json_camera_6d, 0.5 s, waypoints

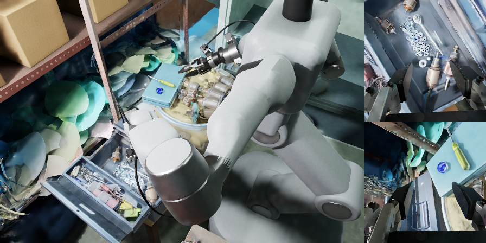R 6 -199 1191, -85 33 41, 47 13 87, 57. L -158 137 1048, -16 44 88, 88 -33 33, 51. Camera 1109, 0 -66 -75
{"right": {"position": [0.006, -0.199, 1.191], "rotation": [-0.234, -0.935, 0.268, 0.473, 0.132, 0.871], "gripper": 0.057}, "left": {"position": [-0.158, 0.137, 1.048], "rotation": [-0.440, -0.832, 0.337, 0.883, -0.334, 0.329], "gripper": 0.051}}

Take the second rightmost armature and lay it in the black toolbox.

{"right": {"position": [0.006, -0.199, 1.191], "rotation": [-0.232, -0.935, 0.268, 0.472, 0.133, 0.872], "gripper": 0.058}, "left": {"position": [-0.170, 0.111, 1.035], "rotation": [-0.547, -0.800, 0.246, 0.813, -0.438, 0.384], "gripper": 0.051}}
